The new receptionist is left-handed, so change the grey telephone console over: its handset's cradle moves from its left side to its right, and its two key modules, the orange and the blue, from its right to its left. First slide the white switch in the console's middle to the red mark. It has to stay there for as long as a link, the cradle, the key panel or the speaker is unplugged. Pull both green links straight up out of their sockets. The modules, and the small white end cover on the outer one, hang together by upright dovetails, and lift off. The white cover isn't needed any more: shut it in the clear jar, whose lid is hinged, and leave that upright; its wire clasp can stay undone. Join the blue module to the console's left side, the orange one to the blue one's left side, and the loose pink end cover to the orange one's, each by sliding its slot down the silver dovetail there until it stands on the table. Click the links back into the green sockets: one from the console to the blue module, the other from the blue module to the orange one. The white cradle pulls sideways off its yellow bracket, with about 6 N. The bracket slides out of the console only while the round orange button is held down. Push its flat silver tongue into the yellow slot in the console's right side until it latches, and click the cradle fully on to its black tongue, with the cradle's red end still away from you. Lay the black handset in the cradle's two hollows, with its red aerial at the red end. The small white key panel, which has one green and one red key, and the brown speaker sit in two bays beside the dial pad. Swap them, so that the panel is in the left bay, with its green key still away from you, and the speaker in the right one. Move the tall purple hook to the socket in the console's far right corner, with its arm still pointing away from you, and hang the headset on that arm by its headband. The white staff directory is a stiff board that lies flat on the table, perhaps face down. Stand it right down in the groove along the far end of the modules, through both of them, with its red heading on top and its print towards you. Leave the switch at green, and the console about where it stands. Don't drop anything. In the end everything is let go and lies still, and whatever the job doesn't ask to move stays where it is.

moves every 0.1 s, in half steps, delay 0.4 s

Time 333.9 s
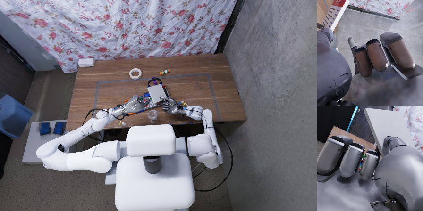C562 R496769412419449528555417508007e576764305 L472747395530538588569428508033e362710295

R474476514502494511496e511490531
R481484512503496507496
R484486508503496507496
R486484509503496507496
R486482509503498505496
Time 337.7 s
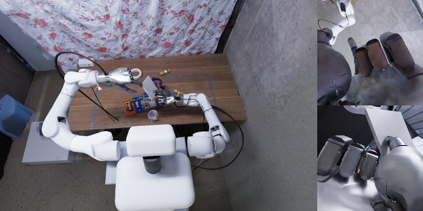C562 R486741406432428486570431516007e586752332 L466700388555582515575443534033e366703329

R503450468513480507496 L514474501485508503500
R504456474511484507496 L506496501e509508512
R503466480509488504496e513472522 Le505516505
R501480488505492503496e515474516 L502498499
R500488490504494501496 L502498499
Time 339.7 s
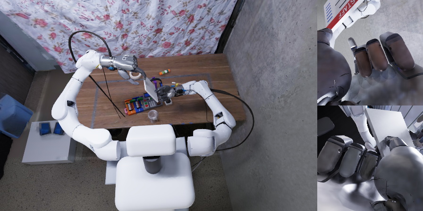C562 R488715390454427449573436525007e592736347 L472683388554582483581454536033e374698347

L521532491501498502500
L514526493
L510520494
L511522496
L512524495
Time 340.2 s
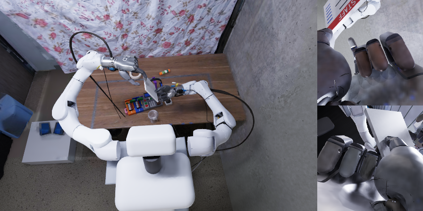C562 R489715390454427450573436525007e593736347 L474686387554583484581454536033e374699347

L509518496
L505510497
L504508499e502518499
L506510499e504520499
L507514497
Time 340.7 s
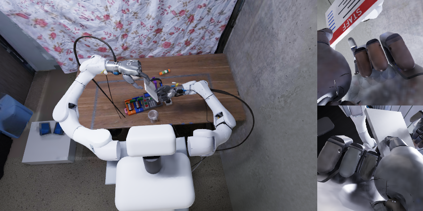C562 R489715390454427450573436525007e593736347 L477691386553583484581455536033e374702346

L505512497
L504508499
L504506499
L504504499
hold
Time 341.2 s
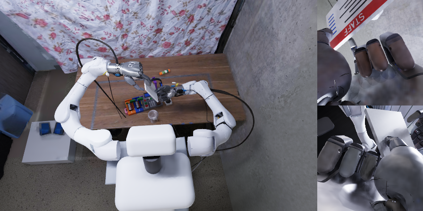C562 R489715390454427450573436525007e593736347 L478694385553583484581455536033e374705346

L500500500500500500466
L500500502500500500466
L500500502500498500495
hold
hold
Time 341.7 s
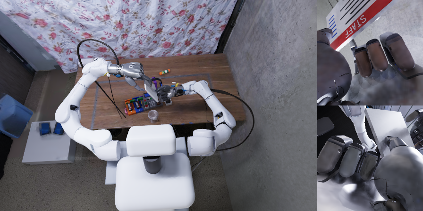C562 R489715390454427450573436525007e593736347 L479695385553583484581455536020e374706346

hold
hold
hold
hold
hold
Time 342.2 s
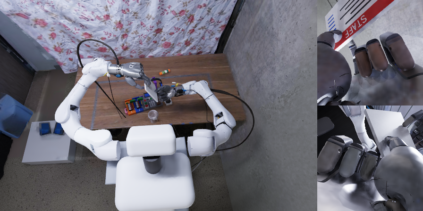C562 R489715390454427450573436525007e593736347 L479695385554583484581455537006e374706345

R500500500500498500528
R500500500500498500528
R500502500500500500517
R499504498
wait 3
R511516513
R523534526
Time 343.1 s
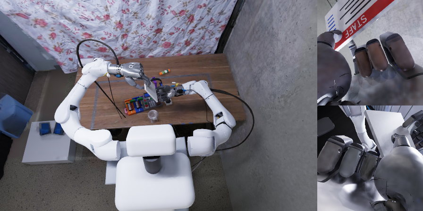C562 R489715390454427449573436526029e592736347 L479695385553583485581455537006e374705345

R538540530495506497500
R549536526491510496500
R563532521489516493500
R570526518488520491500
R561522512490518491500
R558522507490518489500
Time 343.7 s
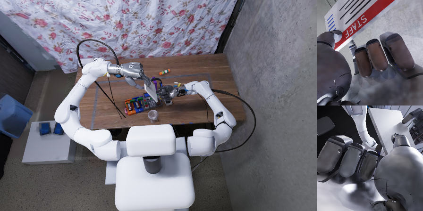C562 R494720394453427451573436525029e594735347 L479695385553583485581455537006e374705345

R556520507488516491500e541470456
R553520509490514491500
R536518504494510492500
R530514505495508495500
R526510504495508497500
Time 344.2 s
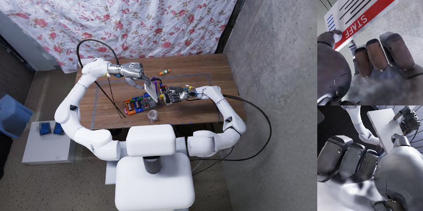C562 R509725398442426467573434521029e603731336 L479695385553583485581455537006e374705345

R524510504495508497500
R520510503497506495500
R516508502497504497500
R516504504499504498500
R516506504499506498500
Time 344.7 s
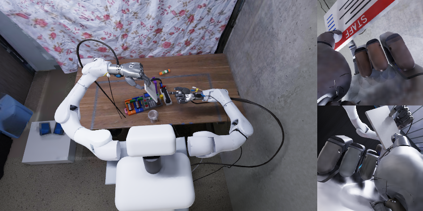C562 R518728399437426476571433519029e609726330 L479695385553583485581455537006e374705345

R516504504497506497500e501506486
R512506501e498512489
R508502502
hold
hold
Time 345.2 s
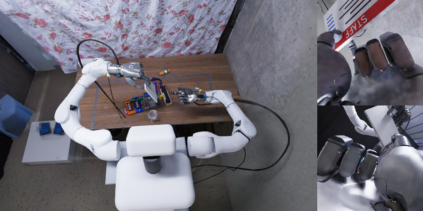C562 R522729400434427480571431517029e611724328 L479695385553583485581455537006e374705345

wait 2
L490520514499490504498
L481540528496478507498
L471554534495470511498
L471556534493468511498
L480540522496478507498
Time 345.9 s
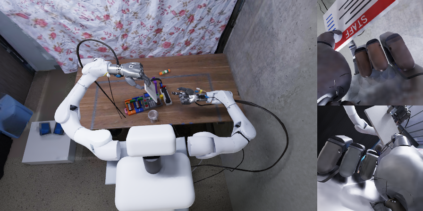C562 R523730400433428482570431517029e611725326 L479695385553583485581455538006e374705344

L480542522496480509498
L475548529495474511498
L478540522496478507498
L481542520496478507498e488504462
L476552531495472511498e489504458
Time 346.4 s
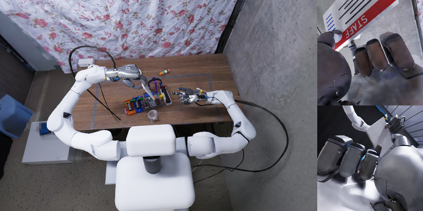C562 R523730400433428482570431517029e611725326 L473706394550587494573462558006e367705333

L480540522496480507498
L481540520496480507498
L479550530494472509498
L481542520494480509498
L481542518496480509498e497502479
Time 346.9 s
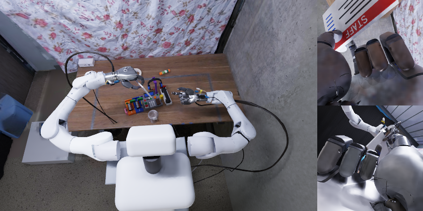C562 R523730400433428482570431517029e611725326 L468717402544590501560470574005e364704323

L476550531495472511498e496502474
L483542521496480507498
L486542517496482507498
L479550530495474511498
L483540521496480509498
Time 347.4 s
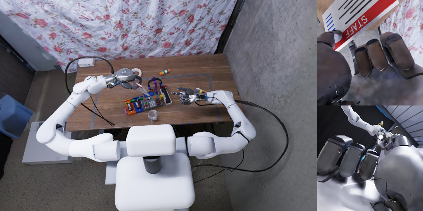C562 R523730400433428482570431517029e611725326 L463727410537593506545476586005e362702317

L486540517496480507498e502528492
L479552530496472509498e505544495
L485540519495480505498
L488538518494482507498
L480546532496474509498
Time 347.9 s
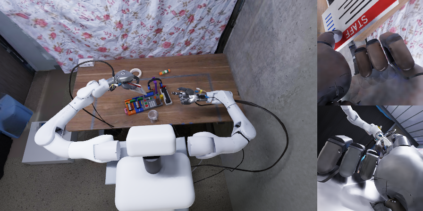C562 R523730400433428482570431517030e611725326 L458737417528595510528482594005e362702313

L489536520497480505498e515560508
L492538517495480505498e520568513
L482546531494472507498
L491536520495480505498
L496538518495482505498
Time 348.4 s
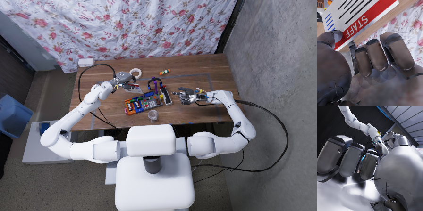C562 R523730400433428482570431517030e611725326 L451748425519598512507487599005e363711315

L482546531496474509498
L493538521495482505498
L497542520495482505498
L482550531495472511498
L494542517494480507498
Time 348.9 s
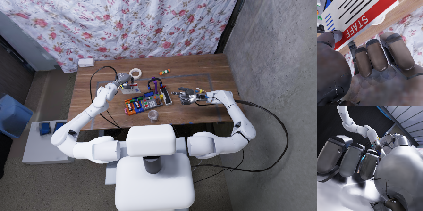C562 R523730400433428482570431517030e611725326 L446758432510599511486490598005e368723319

L504544507495488503498
L493550513497486505498
L497562503495488503498
L503556497498494501498
L501546496498496501498
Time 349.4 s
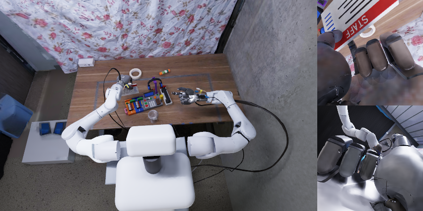C562 R523730400433428482570431517030e611725326 L443769438502600509467492594005e375731327

L499528496
L500520498500498502498
L500518498
L503522495500498502498
L501520496
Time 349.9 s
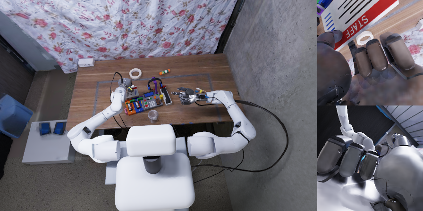C562 R523730400433428482570431517030e611725326 L442781439499600507460494592005e379737329

L501518496
L499518498500498502498
L500518498
L503514497
L500506498
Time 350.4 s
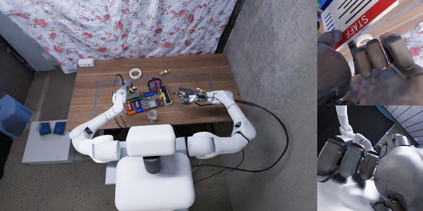C562 R523730400433428482570431517030e611725326 L442785439498600507459493591005e381739328

hold
hold
hold
L500502498500498502498
L500506498501496502498
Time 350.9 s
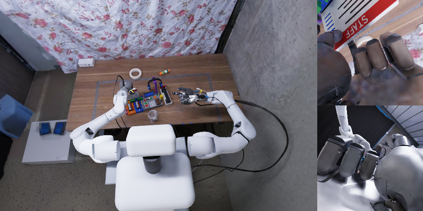C562 R523730400433428482570431517030e611725326 L442788438498600507458493590005e382740328

L502508499
L499508498503498503498
L497506497
L501508496501498502498
L500508498503496503498
L501510496
L501512496
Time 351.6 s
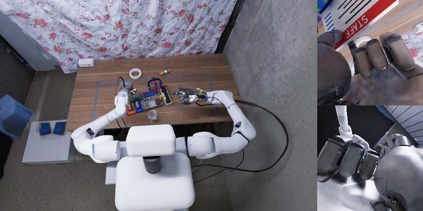C562 R523730400433428482570431517030e611725326 L442789438495600509456490589005e382741328

L498510500
L498510500
L500512498
L500514498
L500516500
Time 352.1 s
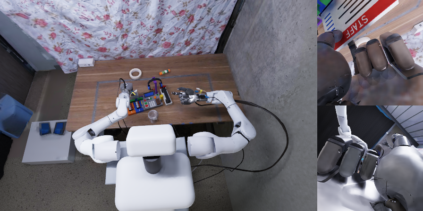C562 R523730400433428482570431517030e611725326 L442790438494599510455488589005e383742327

L500516500
L500516498
L499516498
L499516498
L500510498
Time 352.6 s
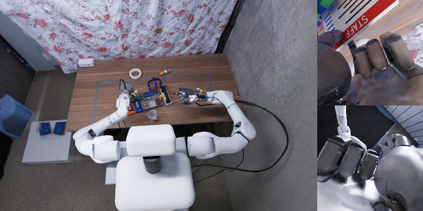C562 R523730400433428482570431517030e611725326 L442793438494599510455488588005e384743327

L499508498
L500500500500500500498
hold
hold
hold
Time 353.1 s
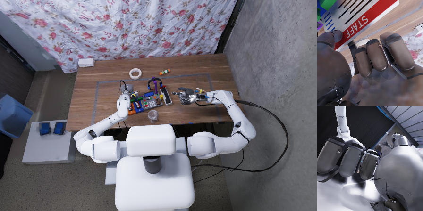C562 R523730400433428482570431517030e611725326 L442795438494599511455487589005e385744326

L500500500500500500531
L500500500500500500531
L500500500500500500517
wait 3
L501476496
L501450494
L485438492502500500505
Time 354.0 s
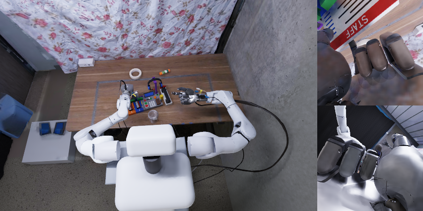C562 R523730400433428482570431517030e611725326 L442795438494599511455487589030e384744326

L470440489502500500505
L450454484502500500510
L439464479502500500508
L441474480
L443472480502500500509
L439470479502500500509
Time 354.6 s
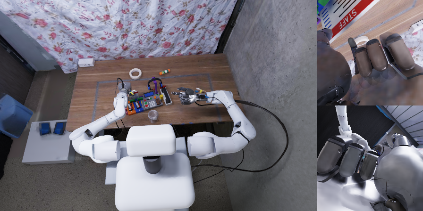C562 R523730400433428482570431517030e611725326 L438785435494599510455488589036e379739325

L439472481
L441472482501498502509
L443474480500500502508
L448474484
L461478491e492482465
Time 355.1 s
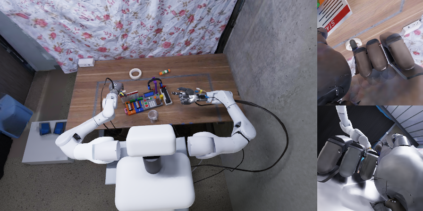C562 R523730400433428482570431517030e611725326 L424779430495599511455488589048e369728315

L471484491501500502508e498500467
L472492487500498500508
L474492490
L477492494e502508474
L481494495e506524473
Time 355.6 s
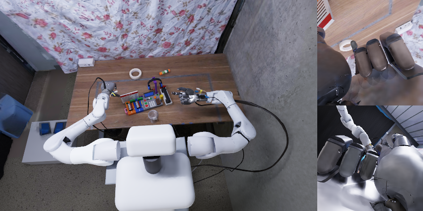C562 R523730400433428482570431517030e611725326 L413773426494599511456488589058e364717306

L485498492
L485496494
L485494494e507524477
L486496497e509534478
L492500498
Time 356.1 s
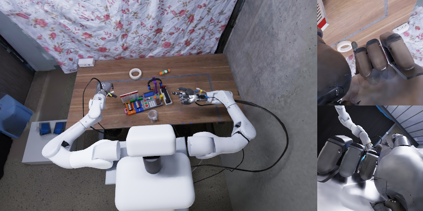C562 R523730400433428482570431517030e611725326 L408771424494599511455488589063e364718300

hold
hold
hold
hold
hold
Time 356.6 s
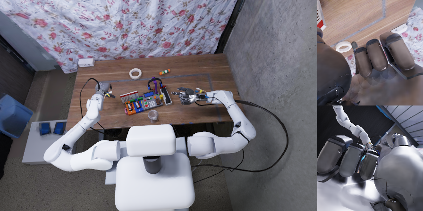C562 R523730400433428482570431517030e611725326 L405770423494599511455488589063e365722297

hold
hold
hold
hold
hold
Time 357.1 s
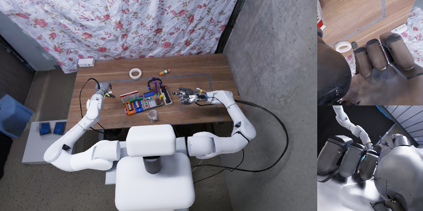C562 R523730400433428482570431517030e611725326 L405770423494599511455488588063e365722297

hold
hold
hold
hold
hold
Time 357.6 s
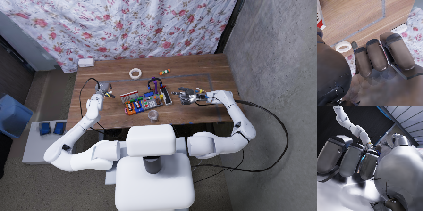C562 R523730400433428482570431517030e611725326 L405770423494599511455488588063e365722297

done
